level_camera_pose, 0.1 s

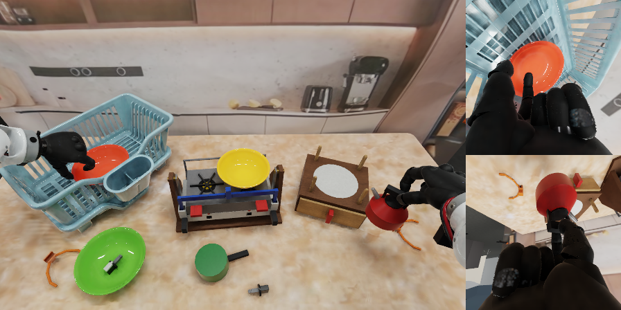R 358 455 328, -47 77 44, -68 0 -73, 13, tips 1 -140 181, -3 -158 180, -10 -140 106, 3 -137 95, 18 -130 87. L -451 546 474, -8 99 -15, 50 17 85, 31, tips -8 134 183, -4 175 180, -15 141 92, 4 140 85, 17 139 82. Camera 692, -1 71 70, 100 1 0
R590614332453577544432500427013t500500500i500500500m500500500r500500500l500500500 L387637369492599485550517585031t500500500i500500500m500500500r500500500l500500500

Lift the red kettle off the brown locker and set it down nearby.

R592621326453577544431499428000 L387637369492599485550517585030
